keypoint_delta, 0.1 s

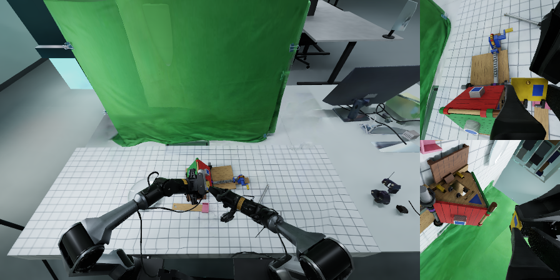R 1 708 324, -81 21 54, -46 -80 -38, 15. L -33 711 342, 61 71 35, 9 37 -92, 44. Camera 899, -1 76 65, 100 1 0

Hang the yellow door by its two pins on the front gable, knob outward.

R494503508499499500503506504 L500500500500498504500501495
